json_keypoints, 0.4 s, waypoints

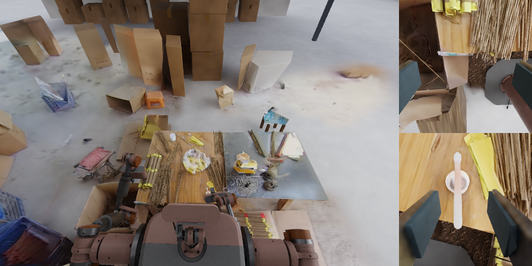R 443 -92 93, 52 14 -84, 25 -97 -1, 41. L 455 407 246, 1 0 -100, -3 -100 0, 78. Camera -126 -33 1351, 69 3 -73, 3 -100 -1
{"right": {"points": [380.3, -109.0, 194.0, 435.2, -62.4, 93.3, 450.3, -121.1, 92.7]}, "left": {"points": [452.9, 407.0, 365.9, 453.2, 358.4, 245.7, 456.2, 456.3, 246.1]}}

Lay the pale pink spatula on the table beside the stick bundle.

{"right": {"points": [385.9, -91.0, 173.7, 438.8, -46.3, 71.7, 453.9, -100.6, 71.3]}, "left": {"points": [452.9, 406.9, 365.9, 453.1, 358.2, 245.7, 456.2, 456.2, 246.0]}}
